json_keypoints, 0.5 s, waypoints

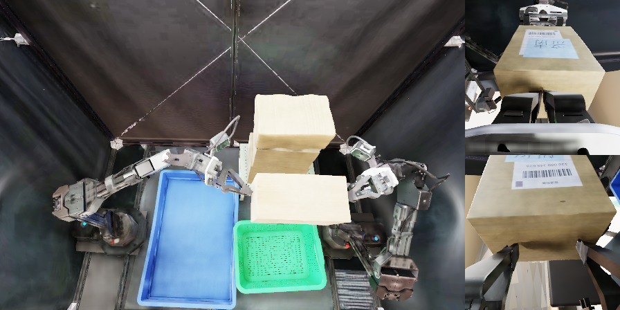R 4 -266 549, -36 93 -5, 14 0 -99, 64. L 20 -39 549, -37 -93 -3, -10 0 99, 0. Camera -166 8 1139, 44 -1 -90, 1 -100 2
{"right": {"points": [47.5, -377.7, 555.7, -2.0, -266.0, 590.8, 9.6, -266.3, 507.4]}, "left": {"points": [64.0, 72.5, 553.0, 18.8, -39.0, 558.9, 20.9, -39.1, 539.0]}}

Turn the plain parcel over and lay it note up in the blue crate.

{"right": {"points": [51.0, -353.2, 518.6, -13.1, -244.0, 531.1, 27.1, -244.5, 457.1]}, "left": {"points": [48.8, 73.9, 499.7, -1.2, -33.6, 478.8, 8.3, -32.8, 461.2]}}
